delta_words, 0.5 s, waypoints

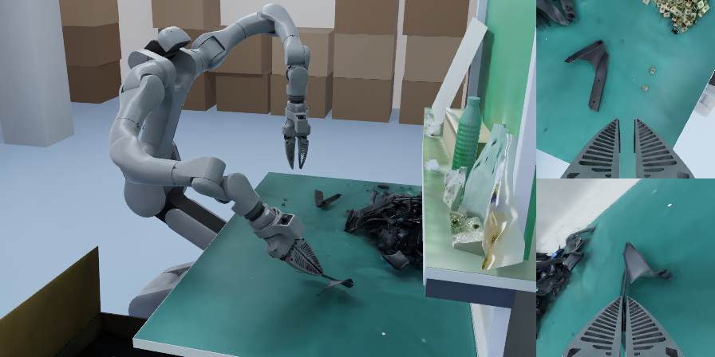R 130 764 1371, 66 74 9, -48 51 -72, 3. L 105 696 2053, 1 100 -1, -98 0 -18, 24. Camera 812, 0 34 94, 100 0 0

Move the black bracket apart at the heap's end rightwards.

R left 5 down 13 near 1 tipaway 0 close 3 L right 0 tipaway 0 open 1
